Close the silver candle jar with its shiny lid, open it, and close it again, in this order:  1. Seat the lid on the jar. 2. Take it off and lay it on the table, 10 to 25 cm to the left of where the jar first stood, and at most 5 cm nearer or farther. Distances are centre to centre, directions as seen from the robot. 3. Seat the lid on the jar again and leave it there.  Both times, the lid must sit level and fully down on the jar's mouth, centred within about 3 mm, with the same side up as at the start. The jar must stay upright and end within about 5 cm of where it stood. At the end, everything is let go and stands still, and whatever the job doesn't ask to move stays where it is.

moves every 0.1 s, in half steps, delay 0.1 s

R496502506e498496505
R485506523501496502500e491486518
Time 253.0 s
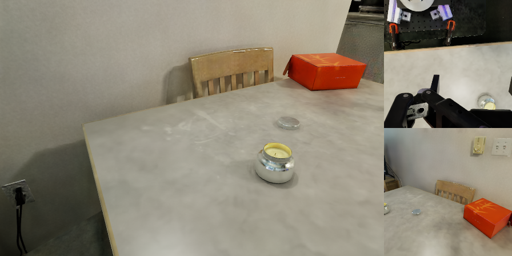C530 R620477308494598481408487462088e691427225

R468514552504494503500e481470541
R446524588506488504500e465450569
R425538621508482503500e450434601
R407554648508476503500e433424633
R393572669510472502500e415422660
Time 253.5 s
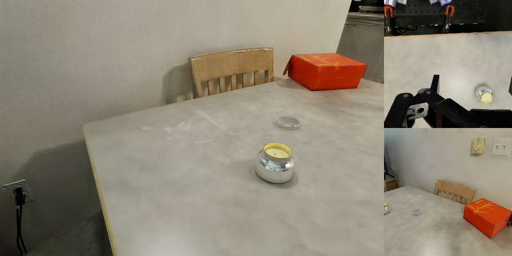C530 R613481318491599485410486458088e687423232

R380594684512470501500e398428679
R372618690513468500500e383442694
R369640688513464500500e371462702
R368660681514462497500e362484702
R372674668516462496500e358508698
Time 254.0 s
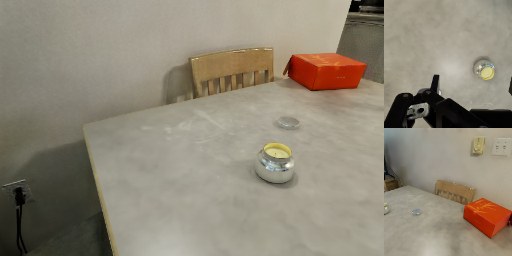C530 R592500348490599493419488443088e671413259

R378684654517462498500e358530684
R389686635517462498500e363548668
R401680615517464498500e375562646
R416666596516466496500e388568624
R430642578514470497500e405566600
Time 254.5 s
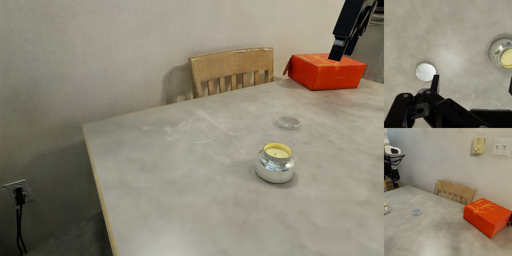C530 R572535371492600500433494426088e648417289

R447610563513476498500e425558574
R462570549511482499500e448542549
R476532537509488500500e471524526
R487506527507492501500
R493492522507494501500
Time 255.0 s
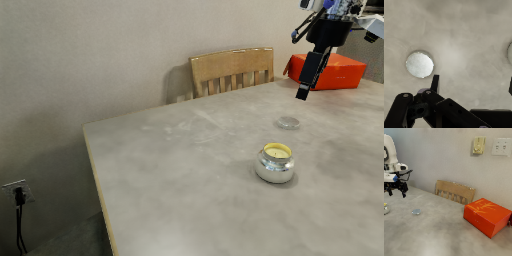C530 R565555378492600503441498419088e636426301

R496488518507494501500
R497490515504494500500
R498490514504496500500
R499492512
R499496507
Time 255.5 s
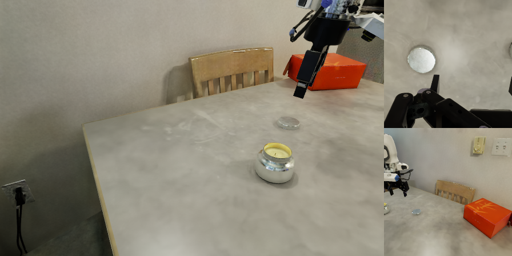C530 R564554379492600504442499418088e636426302

hold
hold
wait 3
R505504511
R508508521
R515518546499498498500
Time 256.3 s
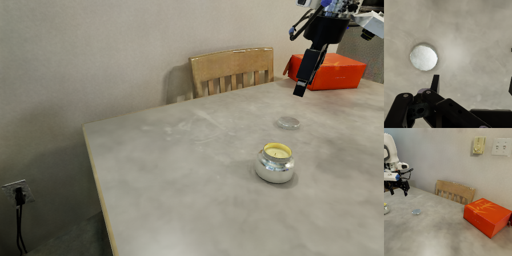C530 R564553380492600505443500418088e636426302

R519530569497498495500
R515530560
R516544563492500493500
R516554563489498492500
R517556565488498490500
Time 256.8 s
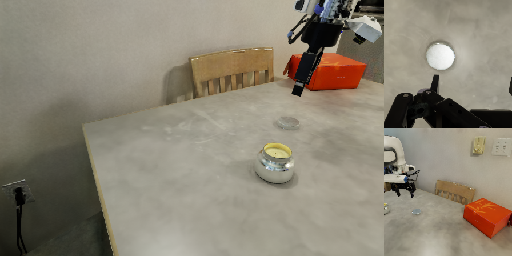C530 R567557390494600506444501417088e633430307

R516570563488498490500
R513582556488500490500
R508576543491500491500
R505580531492500493500
R502578521493500495500
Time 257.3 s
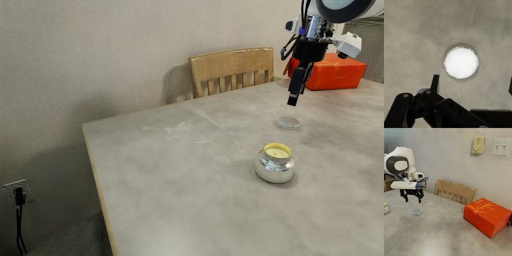C530 R571570400498600503444502417088e629440316

R501562515494500496500
R499556512
R498548510
R498542510
R498534510
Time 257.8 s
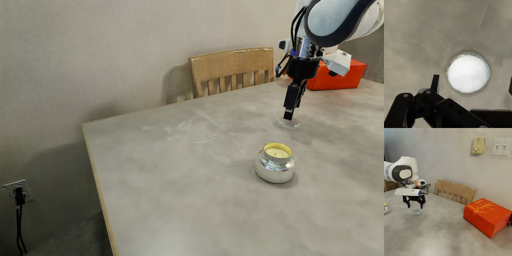C530 R571581401501600501445501417088e626448321

R498530510
R499526507
R499524507
R499524507
R498518505
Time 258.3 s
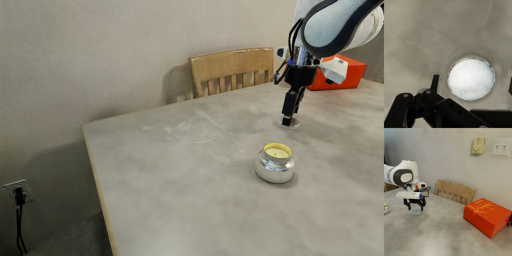C530 R571585402501600501445501417088e625451322

R498518505
R498518505
R498516505
R498512505
R498508505
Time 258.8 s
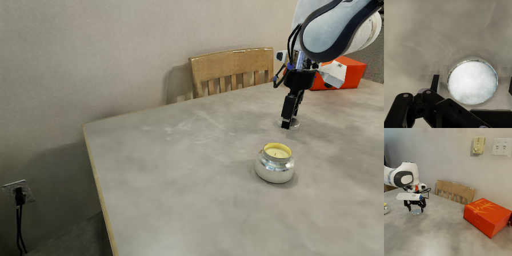C530 R571588402502600501445501417088e624452323

R498506505
R498504505
R499504503
R498504501
R496504497
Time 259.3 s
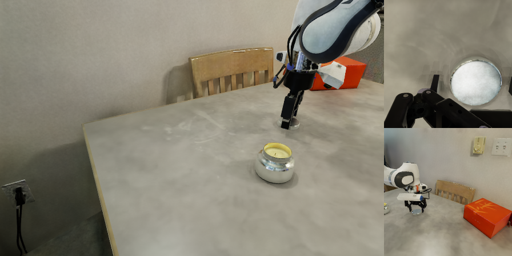C530 R571588403501600501444501417088e624453324

R496502497
R496500497
hold
hold
hold
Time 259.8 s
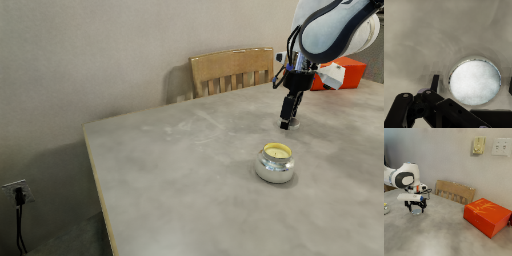C530 R571589403500600500444500417088e625453324

hold
R502498499500500500460
R502498499500500500460
R502498499500500500460
R502498499500500500460
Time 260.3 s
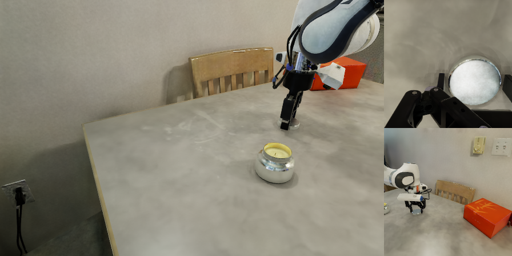C530 R571589403500600500444500417070e625453324

R502498499500500500460
R502500499500500500460
R502500499500500500460
R502500499500500500460
hold
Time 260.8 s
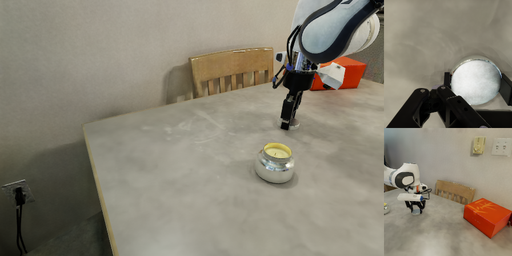C530 R571589403500600500444500417062e625452324

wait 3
R501486497
R501472497
R495438487
R493406477
R483380444499500503490
R474368410500500504490
R471386389501500506490
R473408377501504506490
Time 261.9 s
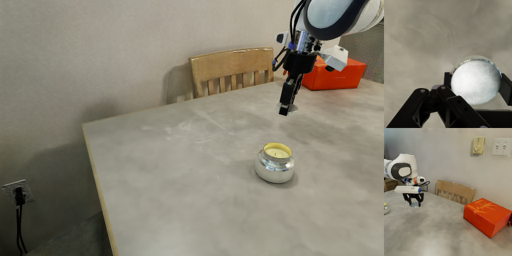C530 R566574400496600503446500416062e627445319

R477430379504506507490
R488456410503508505490
R487468412504508507490
R483472412505508509490
R474472405506508512490
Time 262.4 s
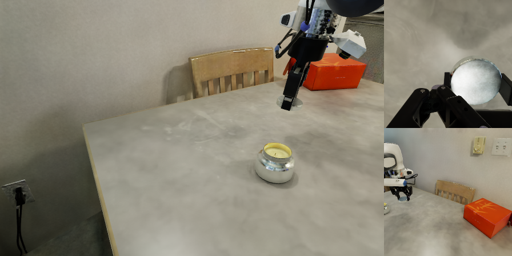C530 R560564384493600505447500415062e630433308

R479474419505508509490
R477476415505508509490
R475476412505508509490
R472478404505508511490
R481482422504506507490
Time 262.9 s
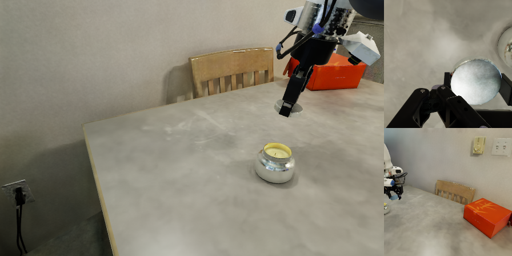C530 R553561371487599508447500415062e631429302

R481484422503506505490
R483486430502508504490
R483488435502508504490
R488490446502506504490
R492490453503506501490
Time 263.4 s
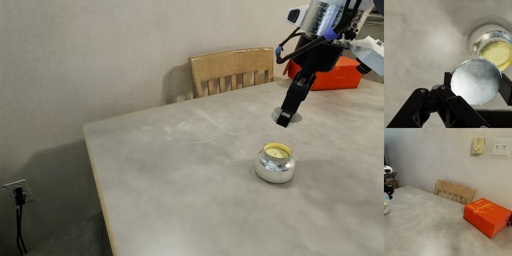C530 R548560359484598509447499415062e631426296

R495490460503506501490
R495490464503506501490
R495490469503506501490
R497492472500506500490
R500492478500506500490
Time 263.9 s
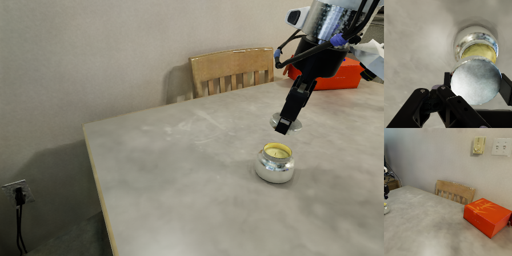C530 R545560352483598510447499415062e630425294

R501492479500508500490
R500492478502508499490
R499492476502506499490
R501492479502506499490
R504490487501506502490
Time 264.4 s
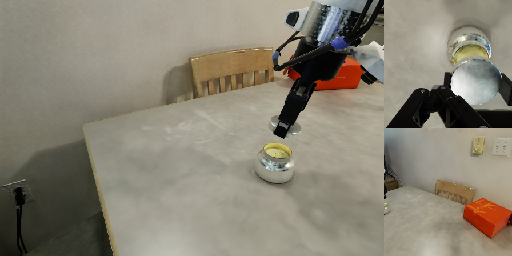C530 R544561350484598510447499415062e630425293

R507490492501506502490
R511490495503506501490
R511490495500506500490
R509490495500506500490
R506490495
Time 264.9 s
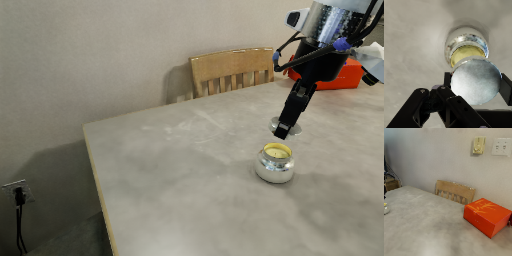C530 R544560349483598510446499416062e630425293

R504492496
R504496496
hold
hold
hold
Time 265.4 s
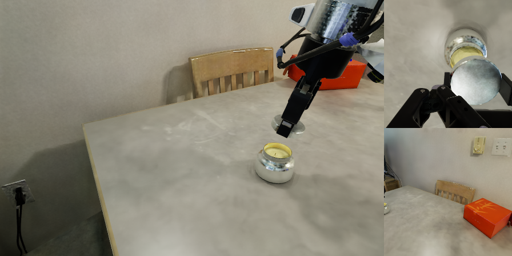C530 R545559348483598510445499417062e631424292

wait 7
R496516502
R497528504
R497544504
R496558504
R492562506
R490562507
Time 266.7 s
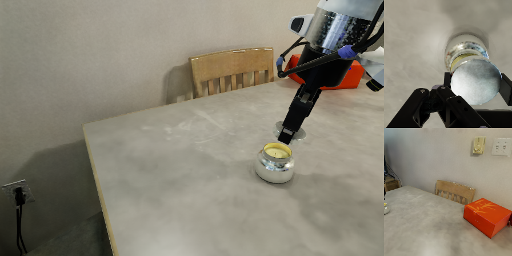C530 R546564348485598510445500417062e629425293

R488552508
R487544509
R485532510
R482526514
R477518516
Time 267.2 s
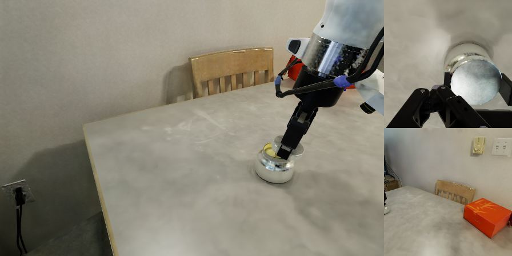C530 R547572347485598509445499417062e625429296

R475516517
R471514519
R471514519
R471514519
R473516518
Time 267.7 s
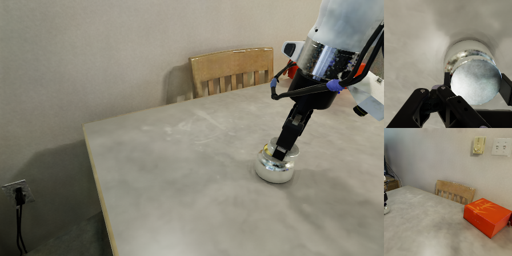C530 R545573348485598509445499417062e624430297

R477518516
R479518515
R482518514499500498490
R483518511498500496490
R485516510496500493490
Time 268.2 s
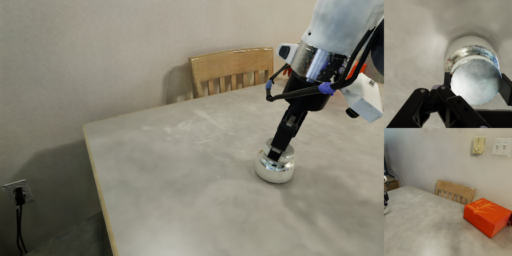C530 R543574349485598510445499417062e622432298

R488514508495500489490
R488512508494502488490
R488510508491502487490
R490510507491502487490
R490510507490500485490
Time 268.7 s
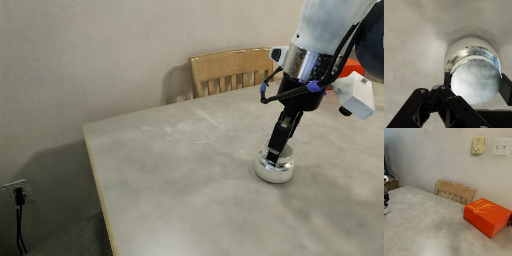C530 R543575350490599506445500417062e621433298

R489510505489500483490
R489510505489500483490
R488510506492500488490
R488510506494500492490
R488510504
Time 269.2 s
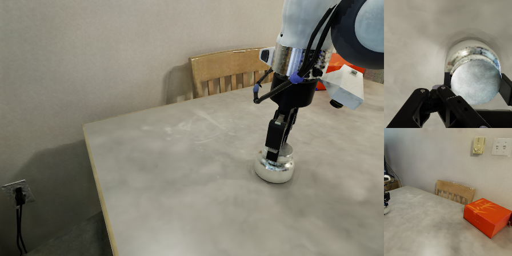C530 R543575350499600501445500417062e620435299

R490510503
R490508503
R490508503
R490506503
R492506502
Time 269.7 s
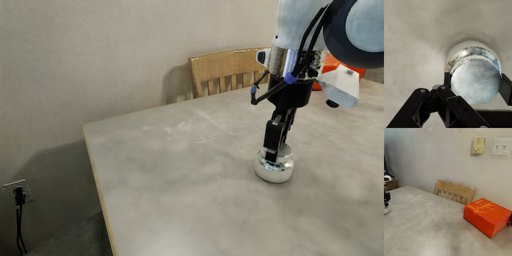C530 R543576350500600500445500417062e619436300

R494504501
hold
hold
hold
R502500495
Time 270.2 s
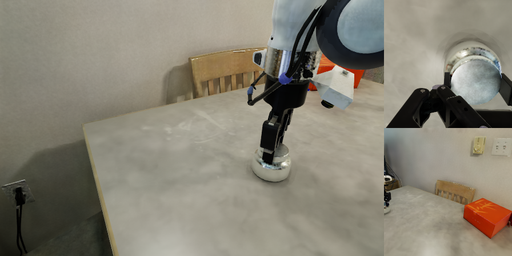C530 R542576351501600500445500417062e618437301

R502500495
R502500495
R503500496
R503500496
R503500496
R503500496
R503500496500500500526
R503500496500500500526
R503500496500500500526
R501500497501500502519
R502498499501502502509
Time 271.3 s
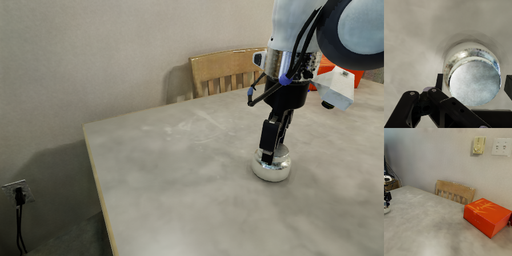C530 R542577350501600500445500417083e618437301

hold
R499496503
R499496503
R499496503
R499496503
R499496503
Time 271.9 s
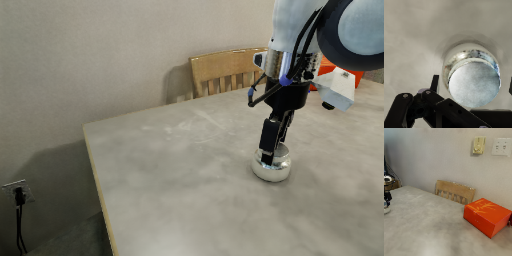C530 R542577350501600499445500417088e618437301

R501496502
R503496501
R503496501
R503498501
hold
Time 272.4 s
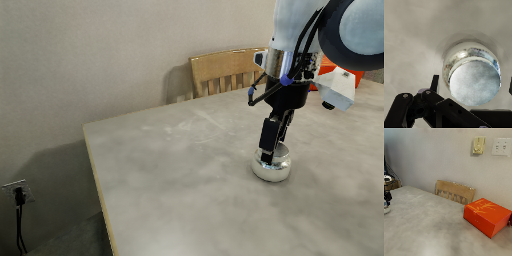C530 R542577350500600500444500417088e618437300

hold
hold
hold
R500500500500498500460
R500500500500498500460
R500500500500498500460
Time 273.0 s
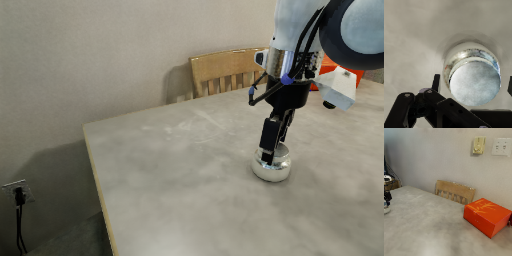C530 R542576350500600500444500417081e618437300

R500500500500500500460
R500500500500500500460
R500500500500500500460
R500500500500498500460
R500500500500500500460
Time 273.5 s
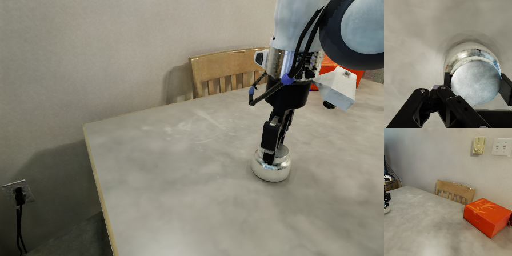C530 R542576350500600500444500417062e618437300

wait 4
R500494500
R500488500
R500476500
R500466500
R495450494
R489438488
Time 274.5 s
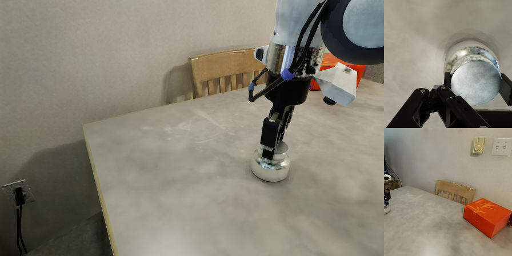C530 R541574351499600501444500417062e619436299

R469442471
R450450458
R441464454496500496490
R428486451496502496490
R422504452496502496490
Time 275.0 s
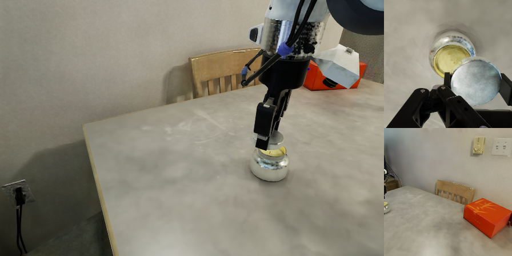C530 R534565345498600501445500416062e620433295

R419518456497502495490
R417542461496502493490
R418560466496502493490
R427562476496504493490
R436574485497504495490
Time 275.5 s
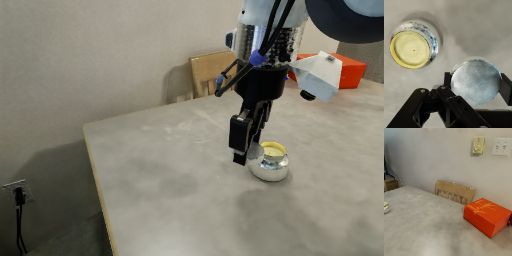C530 R522567335497600501446499416062e614437293

R446578491499502494490
R456568498
R463564503
R470558506
R473554509
